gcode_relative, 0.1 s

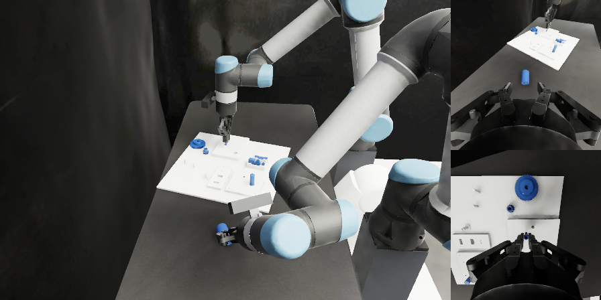R 515 -137 69, 0 0 -100, -26 -97 0, 11. L 452 393 116, 31 -67 -67, -91 -42 0, 59. Camera 441 1030 771, 5 -84 -55, -100 -7 0

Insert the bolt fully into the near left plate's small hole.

T1 G91 G1 X-12.3 Y29.1 Z-1.8 A0.0 B0.0 C0.0 S0.0
T2 G91 G1 X0.0 Y0.0 Z0.0 A0.0 B0.0 C0.0 S59.7
